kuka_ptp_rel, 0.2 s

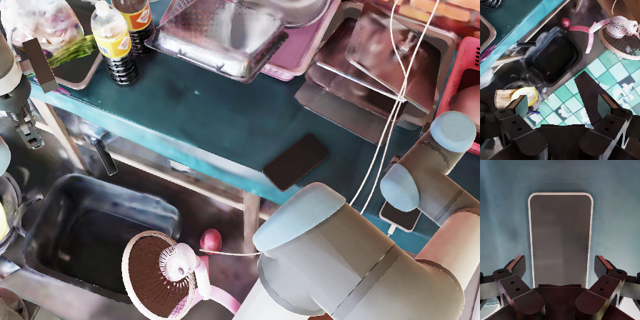R joints -203 -63 105 -132 -90 -14, 588 -411 32, 0 0 -100, -15 -99 0, 85. L joints -204 -116 116 -90 -90 17, 333 301 301, -1 1 -100, -66 -75 0, 85. Camera -2 -239 1253, 39 15 -91, 37 -93 0

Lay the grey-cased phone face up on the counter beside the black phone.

R: PTP_REL {A1 0.02, A2 0.40, A3 -0.11, A4 -0.29, A5 0.00, A6 0.02}
